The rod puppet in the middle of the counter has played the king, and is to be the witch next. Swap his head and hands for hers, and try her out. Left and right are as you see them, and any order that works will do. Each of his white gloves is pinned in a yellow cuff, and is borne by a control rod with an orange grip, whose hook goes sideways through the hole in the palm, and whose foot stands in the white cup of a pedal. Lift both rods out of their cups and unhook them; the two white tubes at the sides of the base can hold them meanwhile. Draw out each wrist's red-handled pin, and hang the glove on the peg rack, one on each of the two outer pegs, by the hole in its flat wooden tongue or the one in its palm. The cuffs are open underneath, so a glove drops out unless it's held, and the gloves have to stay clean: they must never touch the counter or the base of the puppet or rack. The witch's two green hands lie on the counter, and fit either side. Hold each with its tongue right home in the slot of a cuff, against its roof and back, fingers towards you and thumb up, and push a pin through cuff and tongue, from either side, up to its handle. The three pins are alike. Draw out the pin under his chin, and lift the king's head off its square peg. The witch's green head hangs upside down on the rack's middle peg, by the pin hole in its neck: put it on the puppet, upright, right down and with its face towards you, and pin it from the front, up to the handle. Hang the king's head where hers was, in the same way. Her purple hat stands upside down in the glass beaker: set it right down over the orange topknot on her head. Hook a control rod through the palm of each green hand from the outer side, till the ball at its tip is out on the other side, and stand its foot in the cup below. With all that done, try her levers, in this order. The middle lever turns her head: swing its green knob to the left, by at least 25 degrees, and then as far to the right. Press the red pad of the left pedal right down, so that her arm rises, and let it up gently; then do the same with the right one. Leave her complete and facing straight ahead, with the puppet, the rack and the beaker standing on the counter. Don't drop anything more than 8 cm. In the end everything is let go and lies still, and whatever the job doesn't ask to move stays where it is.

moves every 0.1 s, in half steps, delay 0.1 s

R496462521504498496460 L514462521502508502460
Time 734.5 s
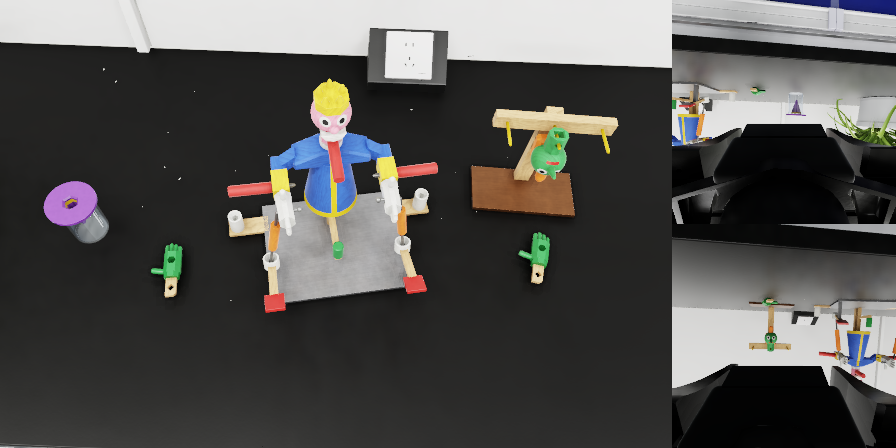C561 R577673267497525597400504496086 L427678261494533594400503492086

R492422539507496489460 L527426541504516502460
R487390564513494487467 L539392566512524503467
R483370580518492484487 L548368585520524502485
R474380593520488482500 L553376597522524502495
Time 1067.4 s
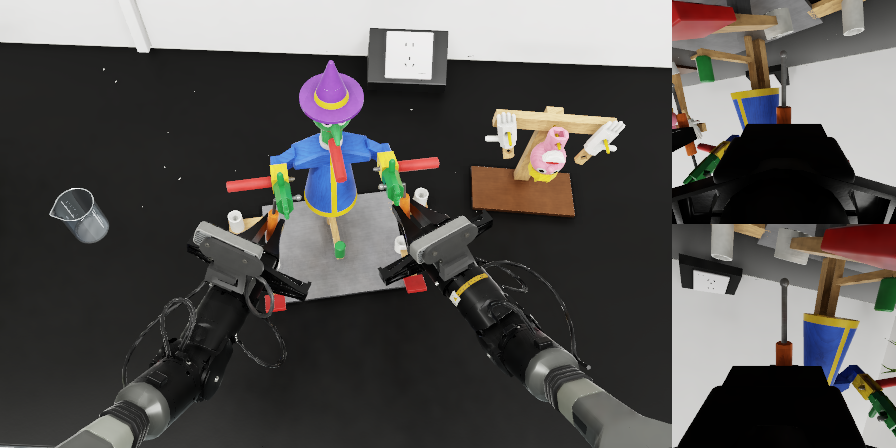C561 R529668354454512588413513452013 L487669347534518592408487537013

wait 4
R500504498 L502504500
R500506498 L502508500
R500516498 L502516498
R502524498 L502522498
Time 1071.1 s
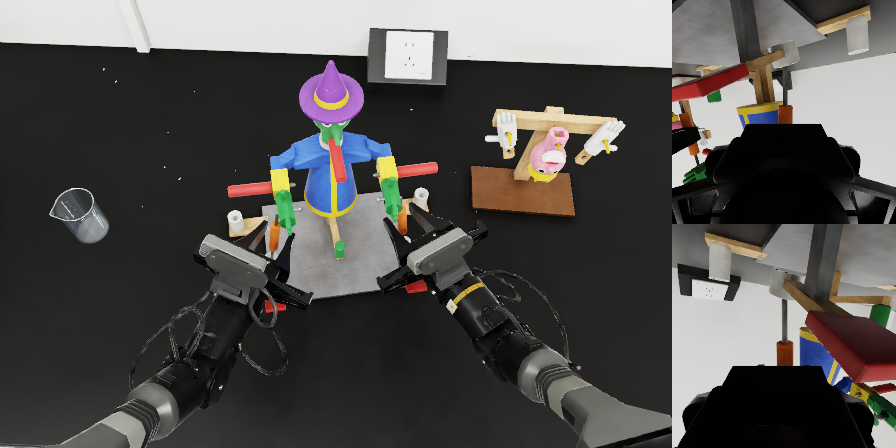C561 R529674353453511588413513452035 L487675346535517592408486538034

R533496448 L478490444
R540488445 L477484440
R529486434504504500500 L462470450502492498500
R514488426502506500500 L443460460502486500500
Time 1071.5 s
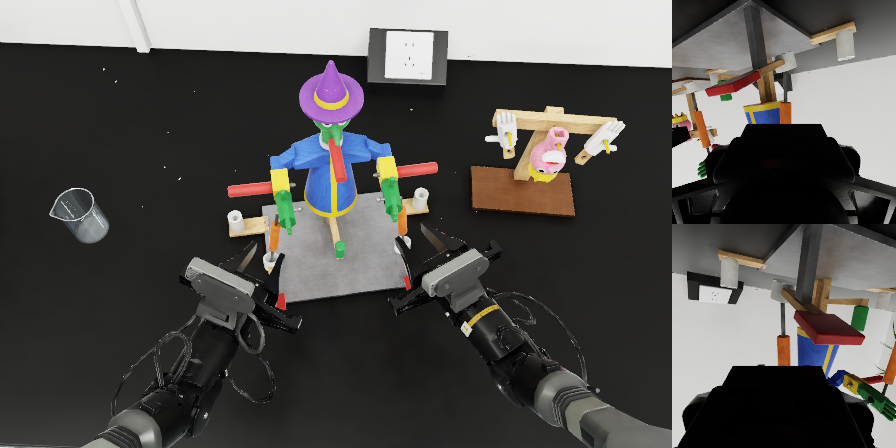C561 R533674345454512588413512452035 L484674337535518592408486538034

R504492431502506500500 L441460472502484500500
R493492456500510498500 L434462485500480500500
R483494478498514496500 L427466494498476500500
R483496490498516496500 L428470500494476503500
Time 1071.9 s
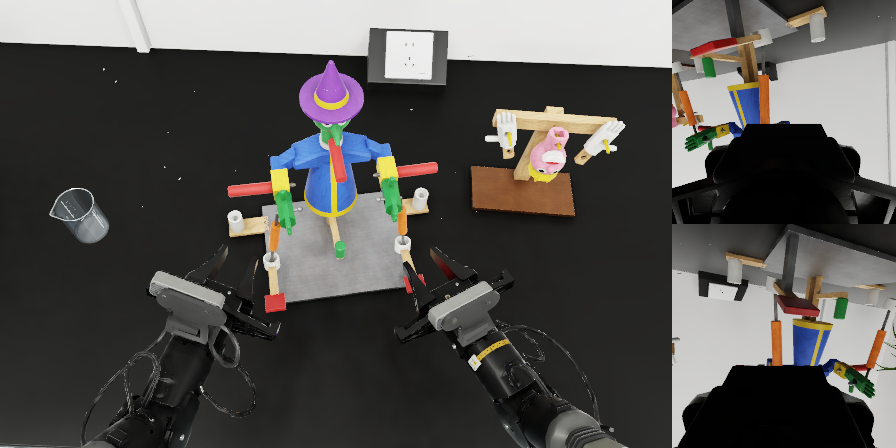C561 R534672335458512590411512457035 L475664332527514595405486529034

R478506498491520495500 L425472496494476501500
R470512503487522493500 L427474492492476501500
R460522506481520492500 L439484491492480501500
R453526509479518492500 L453496491490486501500
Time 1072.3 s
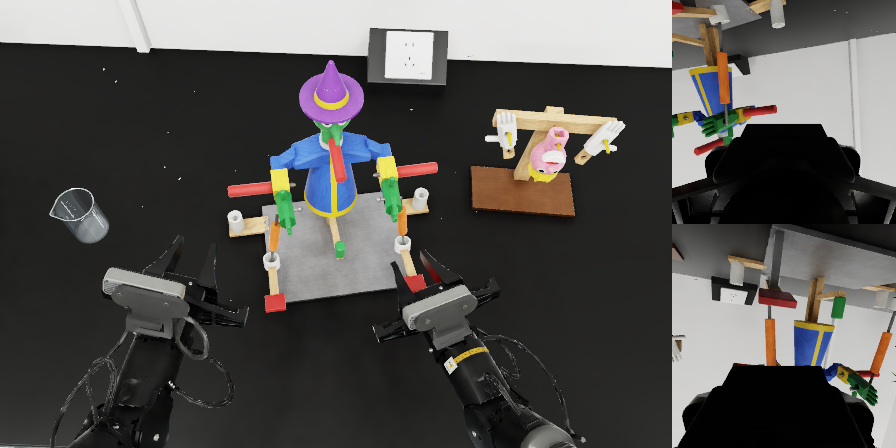C561 R530672334469517594406513467035 L463656332514513598402487516034

R447544508475514495500 L475510495490494503500
R444562506473510495500 L490520497490498503500
R448568504473506495500 L498524500492500503500
R453556507480502498500 L500526502492502503500
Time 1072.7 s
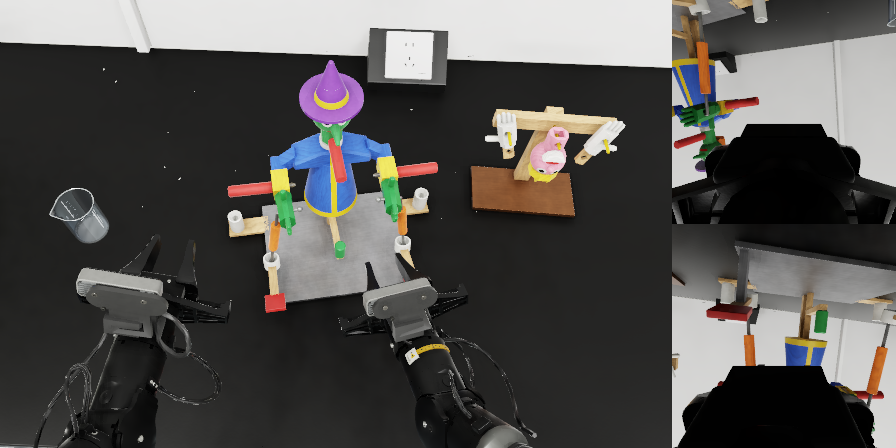C561 R522677335479528593404509475035 L459653330509514599401488511034

R455540511486498502500 L500526502492502505500
R459528513492496501500 L500524502492502503500
R463522512494496501500 L502522502494502503500
R467520510496496498500 L502518502
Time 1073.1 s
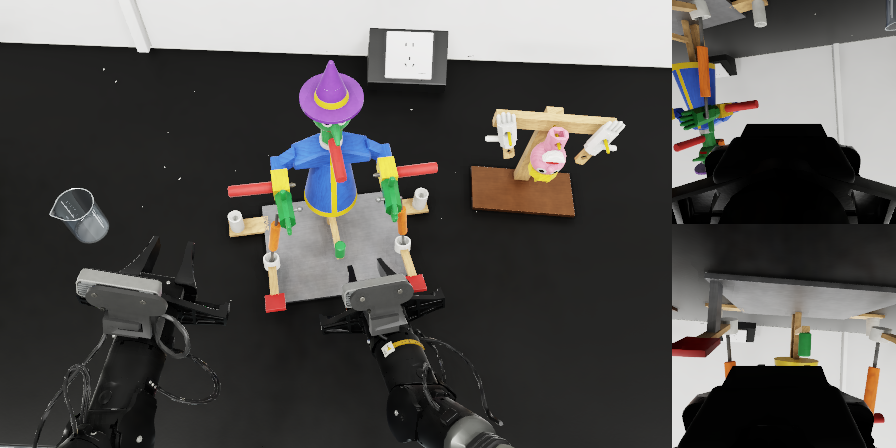C561 R517683337481535592403505478035 L458654330509515598401488511034

R474516505496494498500 L502512502
R476510505498492498500 L500508502
R475504507500492498500
R473500509502492500500
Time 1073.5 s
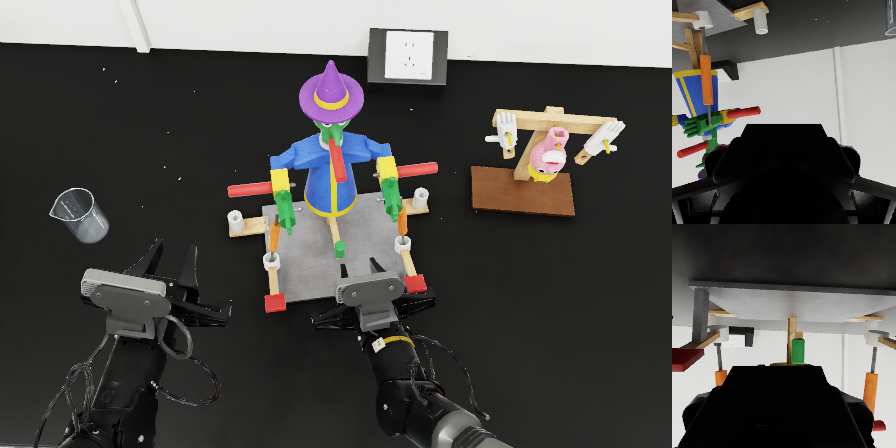C561 R514684338481536591402503479035 L459656330510517598402486512034

R473498509502492500500
R477500507500492500500
R480500502500492498500
R484502500500492498500
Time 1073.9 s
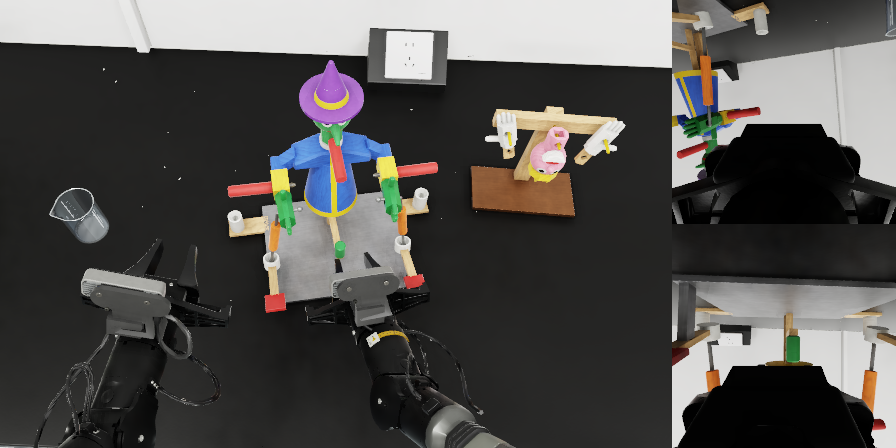C561 R513684340481535592402501479035 L459656330510517598402487512034

R484504500500492496500
R486504500500492496500
R486504500500492496500
R488504499500494496500
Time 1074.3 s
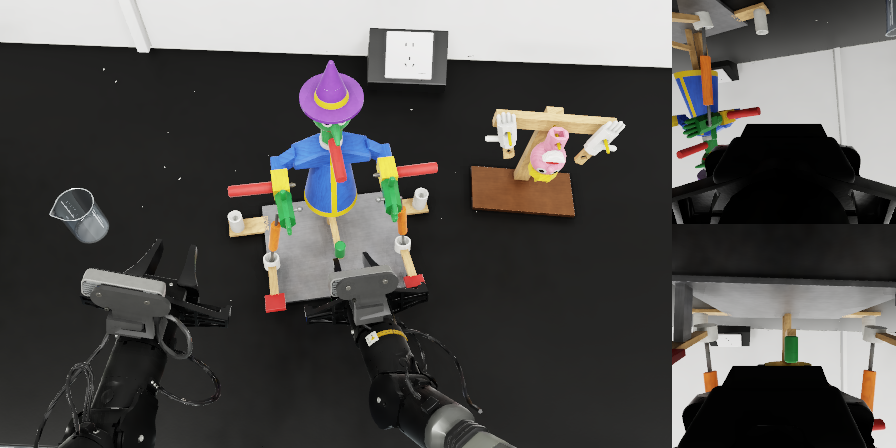C561 R512684340480536591402501478035 L459656330510517598402487512034

R492500499
R494500499
hold
hold
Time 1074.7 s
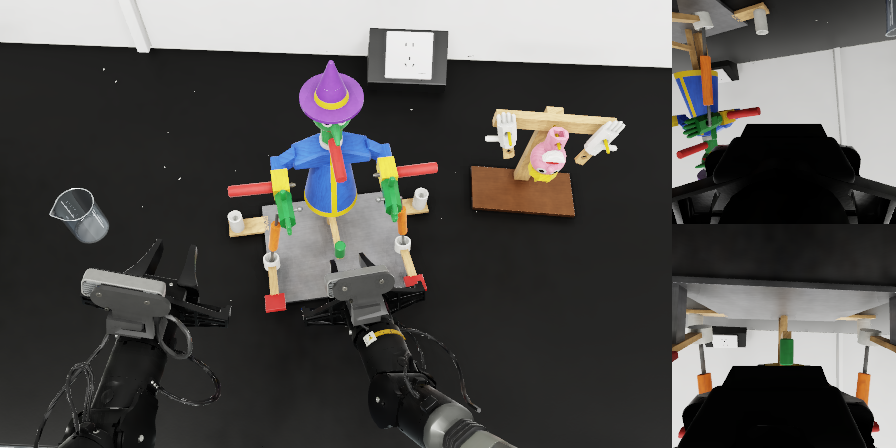C561 R511684340479536591403501477035 L459656330510517598402487512034

hold
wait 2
R500504514
R497508528
R499506524
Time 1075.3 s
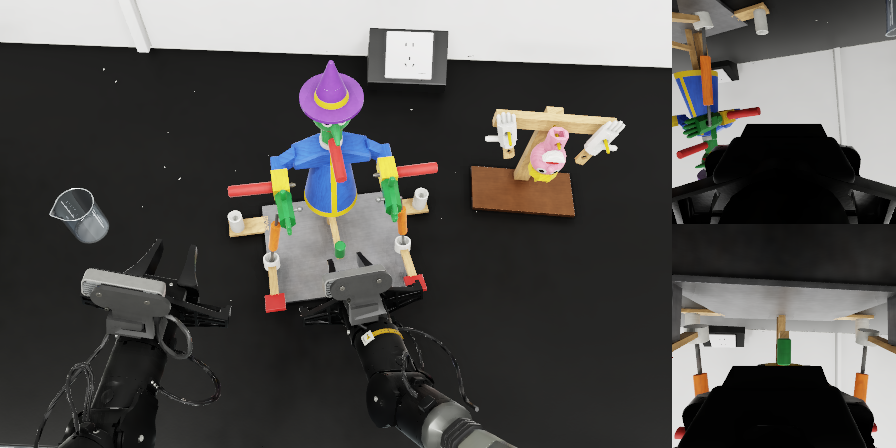C561 R510685340478536591403502476035 L459656330510517598402487512034

R503508526
R505506526
R505506528
R506502519
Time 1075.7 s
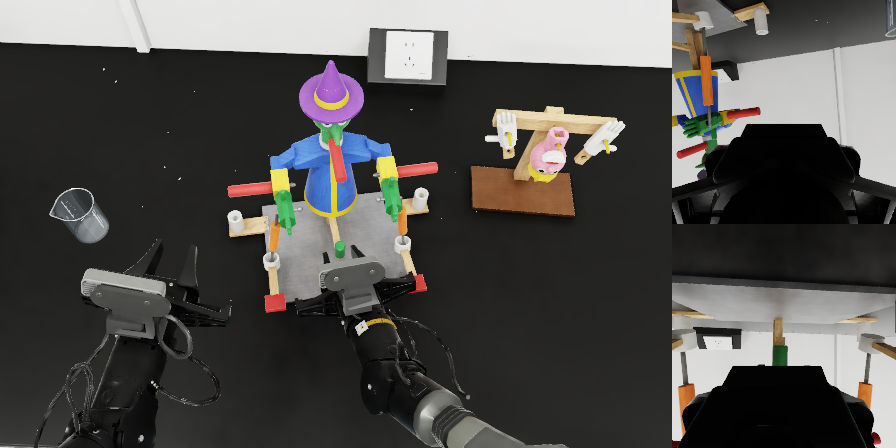C561 R508686344478536590403502475035 L459656330510517598402487512034

R506500517
R506500519
R506500521
R508500521
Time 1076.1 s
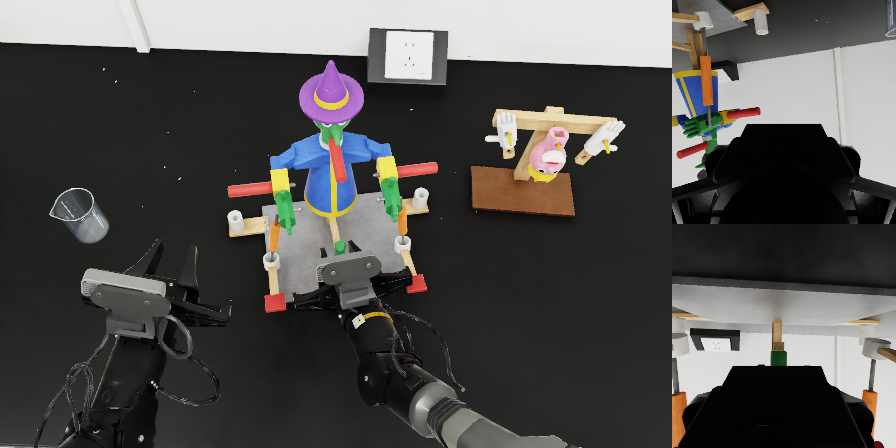C561 R507688346477537590403502475035 L459656330510517598402487512034

R508498519
R508496515
R509494509
R511492507
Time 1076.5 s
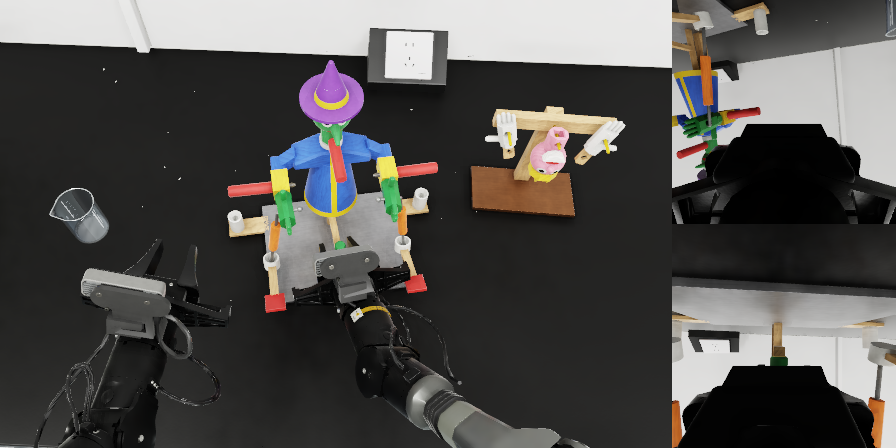C561 R507689348478537590403502475035 L459656330510517598402487512034

R511492507
R511492507
R511492507
R509492505
R504494504
R502494500
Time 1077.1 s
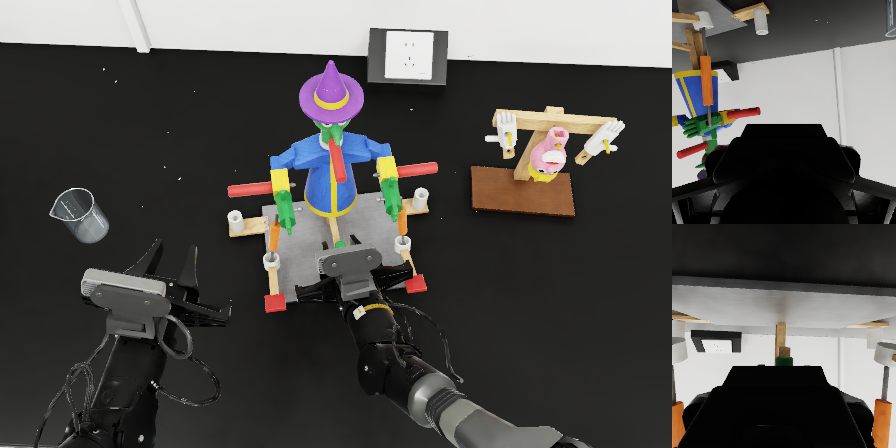C561 R508689349478537590403502476035 L459656330510517598402487512034

R500494500
R500496500
R500496500
R500496500
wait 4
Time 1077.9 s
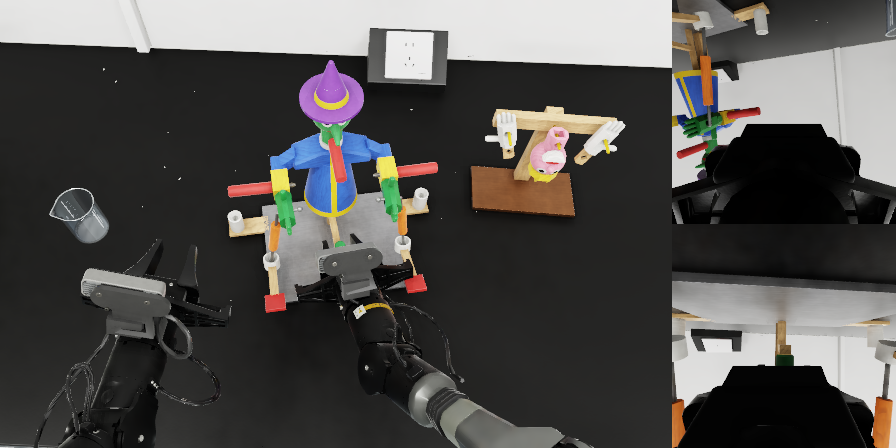C561 R508688349478537591403502476035 L459656330510517598402487512034

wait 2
R500500500502500500483
R500500500502500500483
R502500500500500502492
hold
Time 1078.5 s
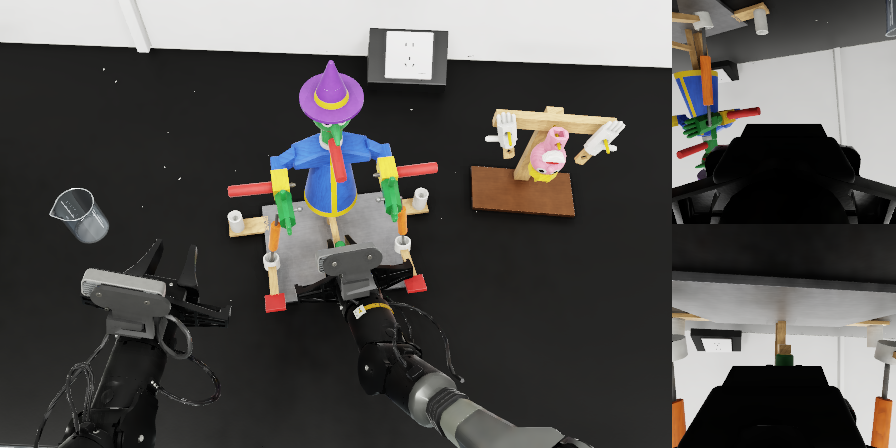C561 R508688349478536591403502476019 L459656330510517598402487512034

hold
hold
R481500496502494500500
R465498494502488500500
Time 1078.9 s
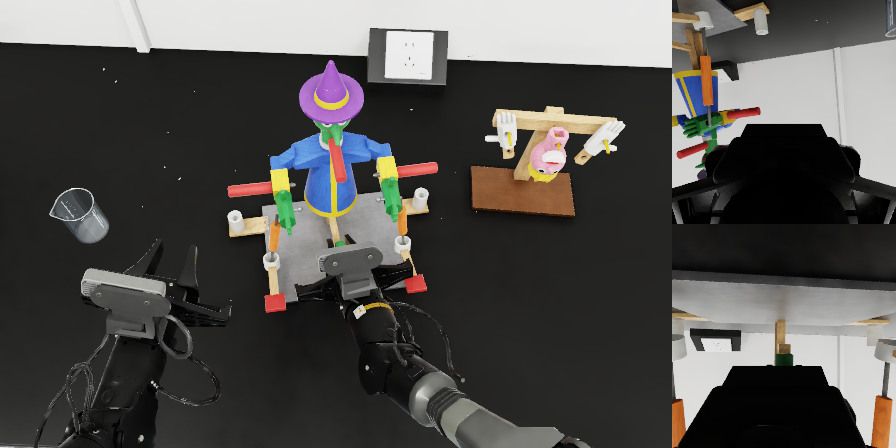C561 R508688349478536590403501475019 L459656330510517598402487512034

R467500496502488500500
R460500498500486498500
R456504499498484498500
R458506499498484498500
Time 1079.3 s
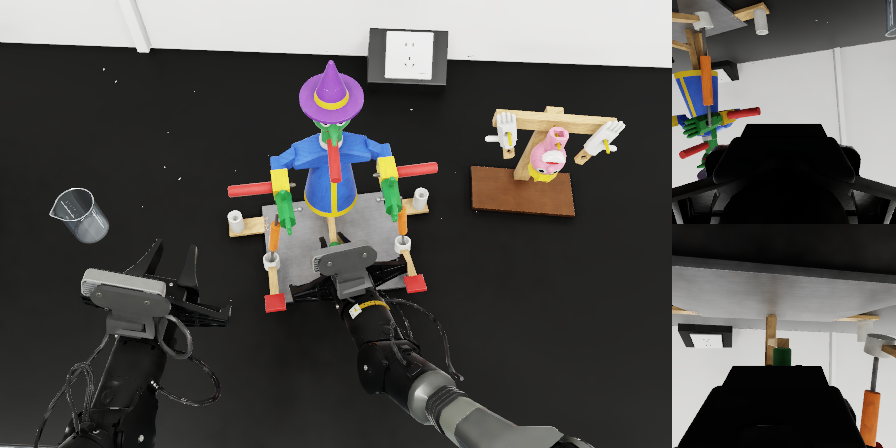C561 R504687350473535590405502470019 L459656330510517598402487512034

R462508500498486500500
R468508502498488500500
R472508501498490500500
R474508503498490500500
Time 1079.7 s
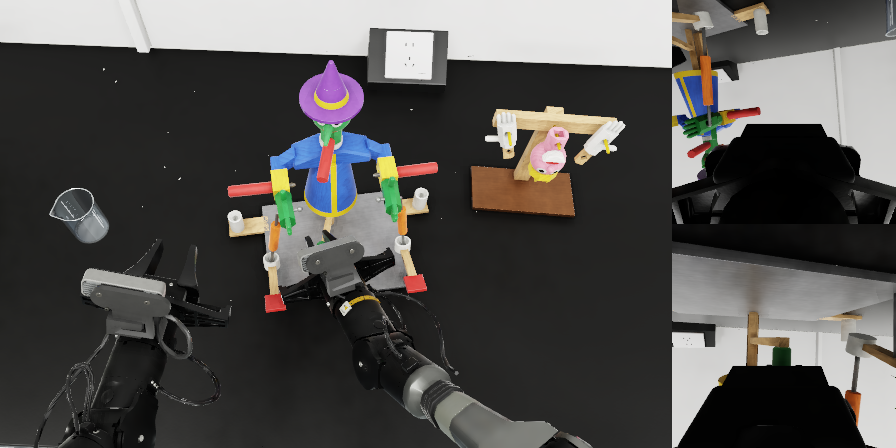C561 R499686350466534588407503463019 L459656330510517598402487512034

R476508505496492500500
R480508504496494500500
R486508502
R492508501
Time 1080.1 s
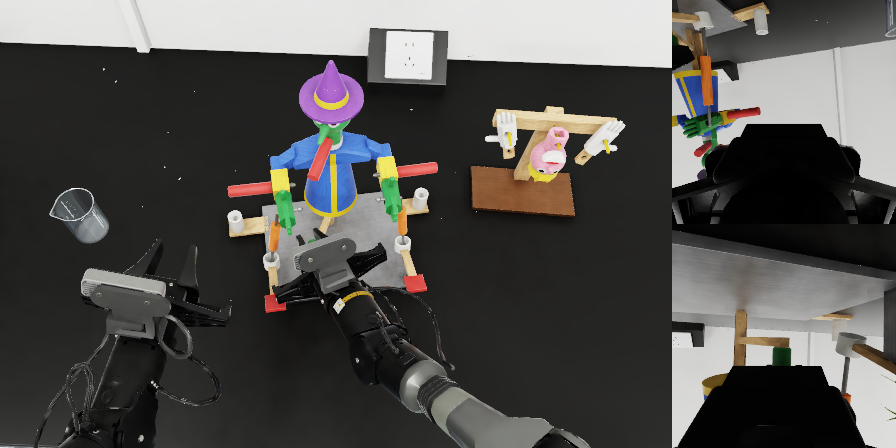C561 R496686351463535586409503459019 L459656330510517598402487512034

R496508500
R496508498
R496508498
R496508498
R496508498
R496506498
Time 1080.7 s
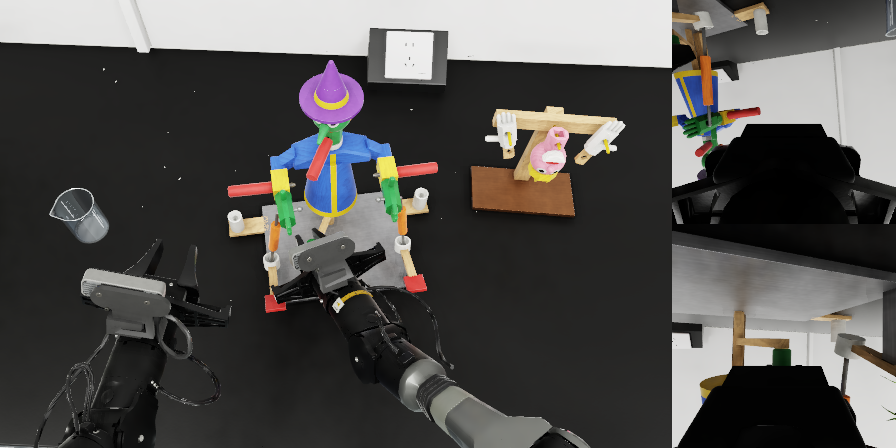C561 R496687351463535586409503459019 L459656330510517598402487512034

hold
hold
R498496500
R498496500
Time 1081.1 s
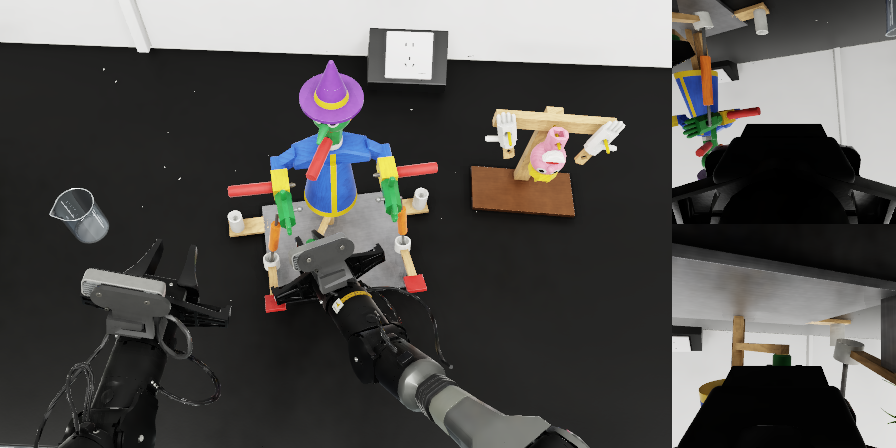C561 R496688351463536585409502459019 L459656330510517598402487512035

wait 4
R513500494500506500500
R529502487500512500500
R545502487500518500500
R553498490502522498500
R560496499504522498500
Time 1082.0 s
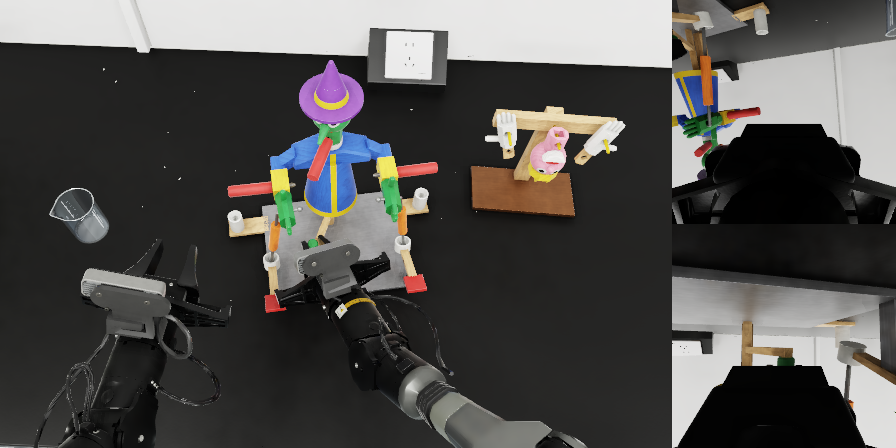C561 R500689349469537587406500466019 L459656330510517598402487512034

R565496505504524498500
R566496511502524498500
R566496515502524498500
R550496513502516498500
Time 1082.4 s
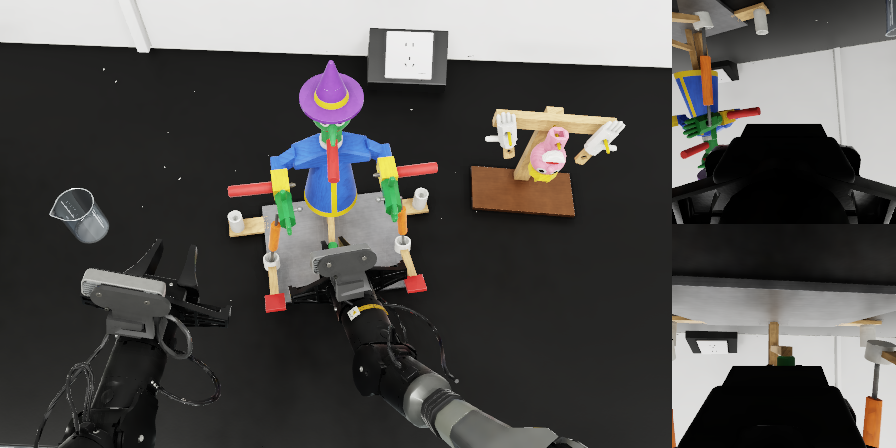C561 R507688349479537591402500478019 L459656330510517598402487512035

R548498515502516496500
R546500515502514496500
R544500517502514496500
R536500514502510496500
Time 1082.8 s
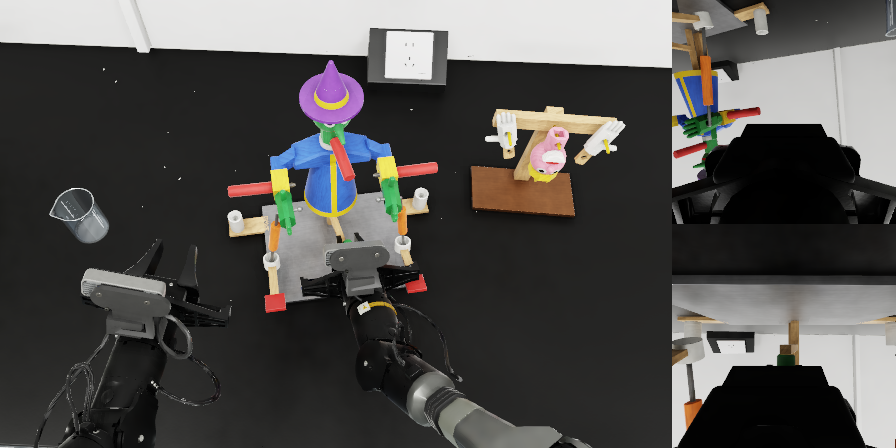C561 R512688351486537592401500485019 L459656330510517598402487512035

R530498515502508496500
R526498515502508496500
R526498517504508496500
R528500519504508496500
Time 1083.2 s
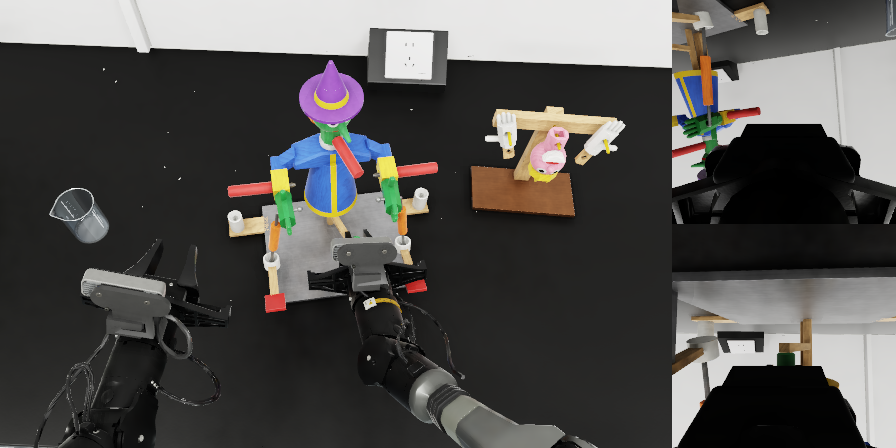C561 R515688352490537592401499489019 L459656330510517598402487512035

R530504519501508494500
R526504517501508494500
R521504512501506494500
R515504508
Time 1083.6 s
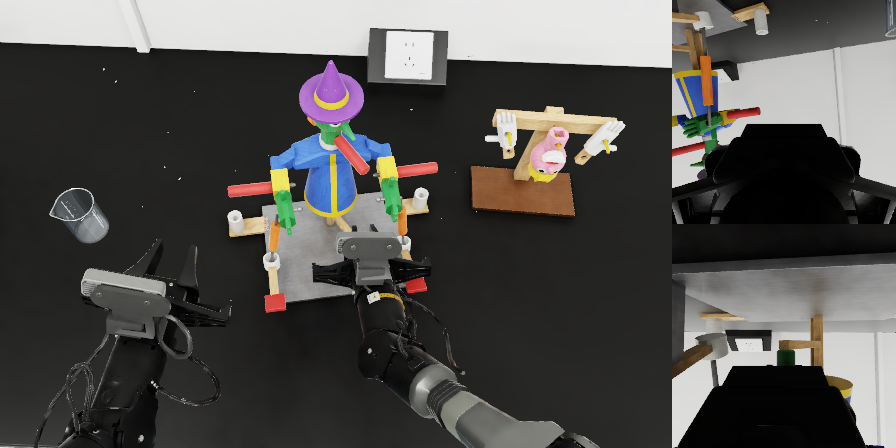C561 R517687354494536593400499494019 L459656330510517598402487512035

R513506507
R511506507
R511506505
R509504505
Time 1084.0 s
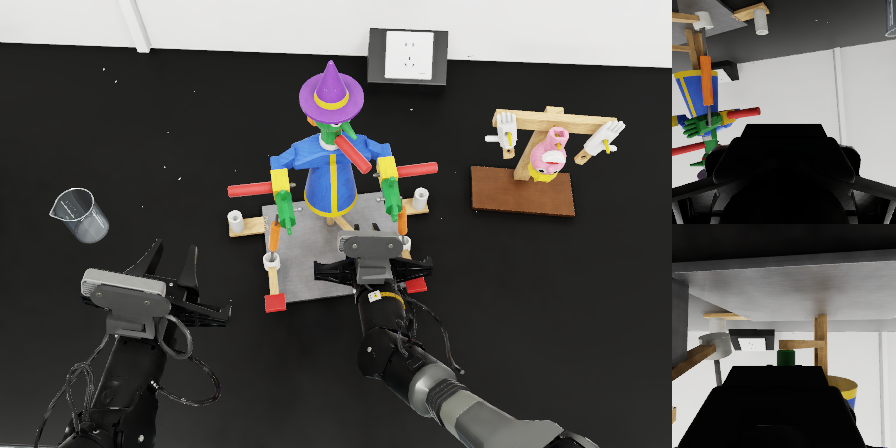C561 R518687355495536593400500495019 L459656330510517598402487512035

R506504503
R502504502
hold
hold
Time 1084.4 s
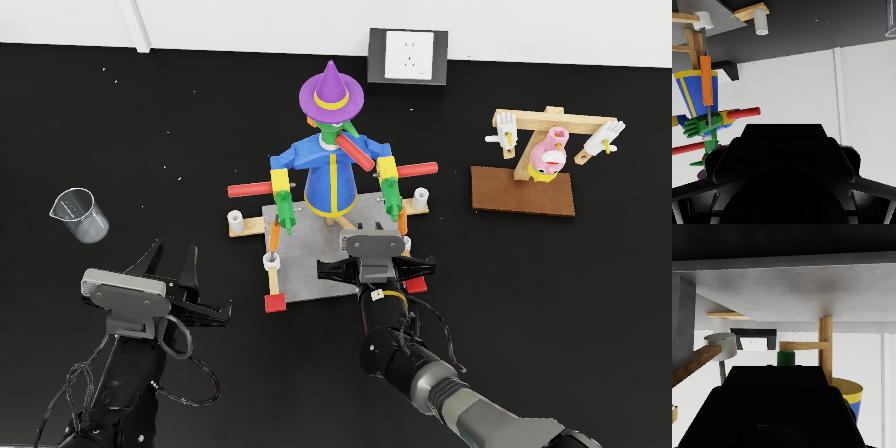C561 R519688355496536593400502495019 L459656330510517598402487512035

hold
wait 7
R487500489500492500500
R476502481500486500500
R467502473498484500500
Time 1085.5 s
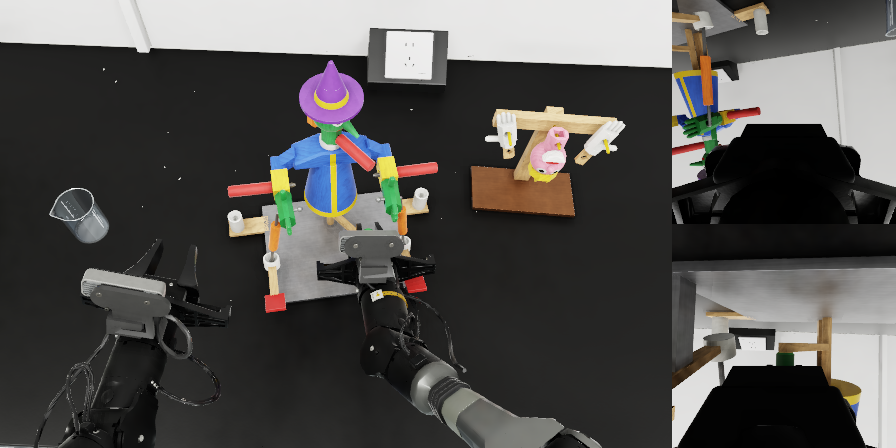C561 R519688355495535593400503493019 L459656330510517598402487512035

R461498472498482502500
R467498477498486504500
R466496480498488504500
R466496482498488502500
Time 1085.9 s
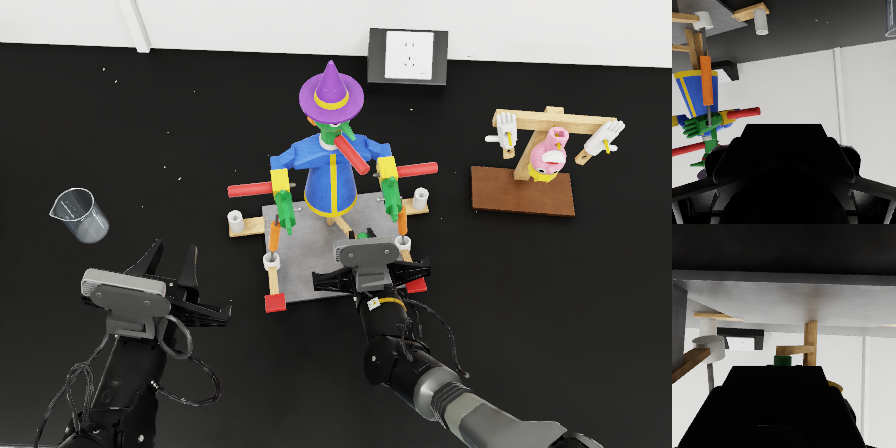C561 R516688353488535593401503486019 L459656330510517598402487512035

R466496482498488502500
R474496485498490502500
R476496487498492504500
R474496487498492504500
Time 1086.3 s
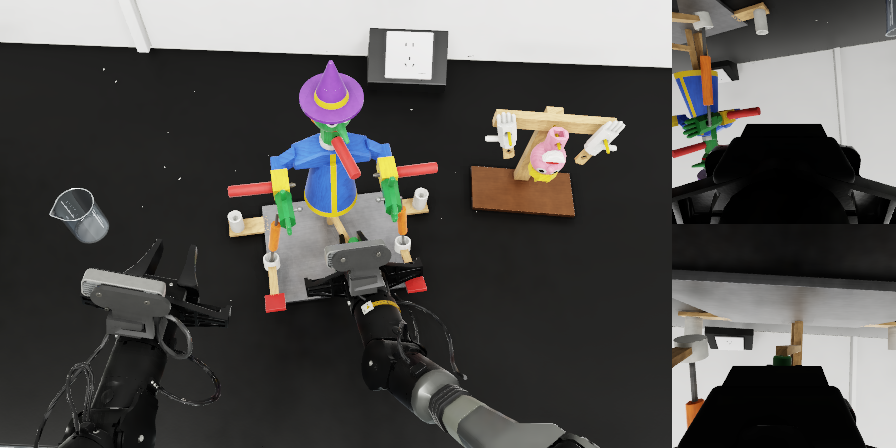C561 R512688351483535592402504481019 L459656330510517598402487512035

R474496487498492504500
R472496487498492502500
R474496487498492502500
R481496490498494504500
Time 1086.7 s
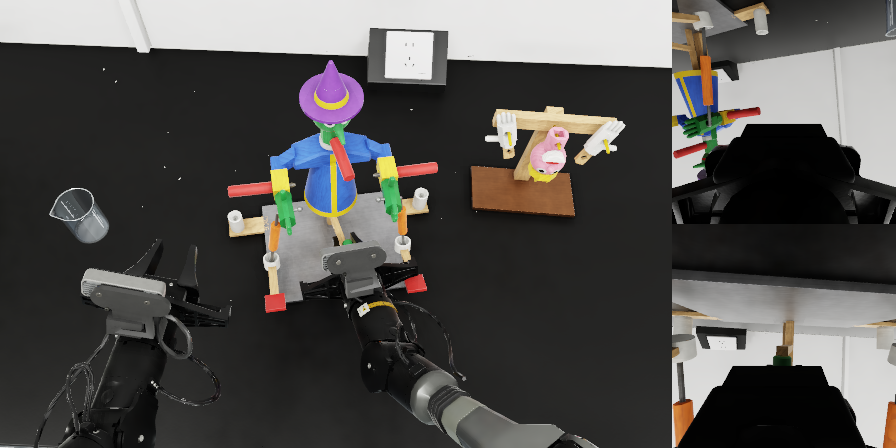C561 R510688351480535591403504477019 L459656330510517598402487512035

R485496492
R489496493
R491496493
R491496493
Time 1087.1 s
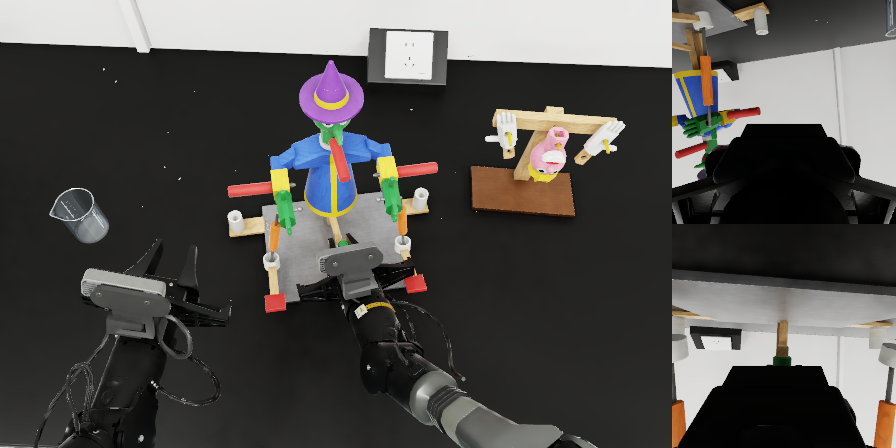C561 R508688350478535591403504475019 L459656330510517598402487512035

R491496493
R493496495
R496496496
hold
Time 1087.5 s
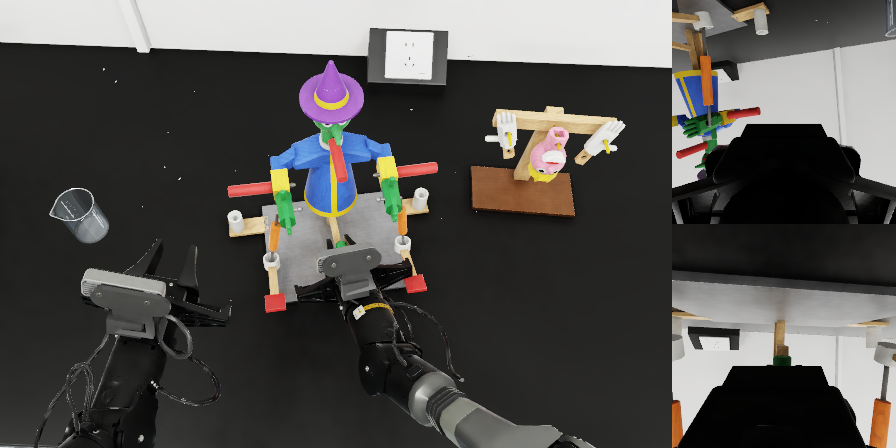C561 R507688350477536591403503474019 L459656330510517598402487512035

hold
hold
hold
hold
